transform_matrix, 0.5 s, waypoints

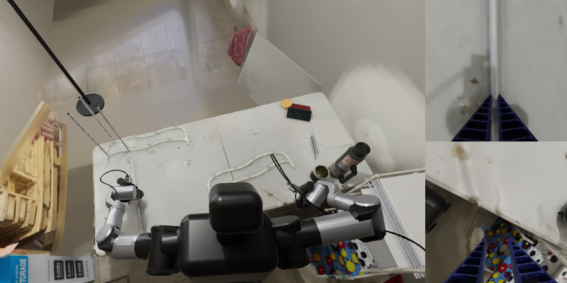R 230 -445 107, 20 0 -98, 67 -73 14, 33. L 328 498 14, 22 5 -97, 23 -97 0, 11. Camera -90 33 1447, 47 -1 -88, -6 -100 -2
right matrix: 0.718 0.667 0.198 0.230 0.681 -0.732 -0.004 -0.445 0.143 0.138 -0.980 0.107; gripper: 0.033
left matrix: 0.948 0.228 0.221 0.328 0.222 -0.974 0.052 0.498 0.227 -0.001 -0.974 0.014; gripper: 0.011

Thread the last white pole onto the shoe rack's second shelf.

right matrix: 0.719 0.666 0.198 0.230 0.681 -0.733 -0.004 -0.445 0.143 0.138 -0.980 0.107
left matrix: 0.950 0.220 0.221 0.329 0.215 -0.976 0.046 0.498 0.226 0.004 -0.974 0.020; gripper: 0.006
